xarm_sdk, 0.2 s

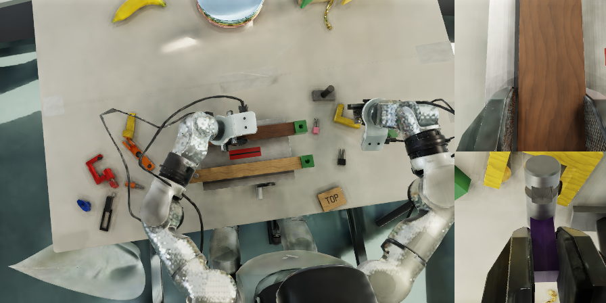R 370 -257 78, 34 -5 -94, 9 100 -2, 12. L 333 37 78, 2 -65 -76, -100 -2 0, 30. Camera 176 101 833, 16 -2 -99, -10 -99 0
right.set_servo_cartesian([369.6, -257.1, 77.9, -178.9, 20.0, 175.4])
right.set_gripper_position(125)
left.set_servo_cartesian([333.3, 37.2, 78.4, -179.9, -40.4, -88.7])
left.set_gripper_position(313)

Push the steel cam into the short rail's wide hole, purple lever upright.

right.set_servo_cartesian([384.4, -224.0, 83.5, -179.6, 20.1, 176.4])
right.set_gripper_position(0)
left.set_servo_cartesian([333.0, 37.2, 78.5, -179.8, -40.2, -88.7])
left.set_gripper_position(5)
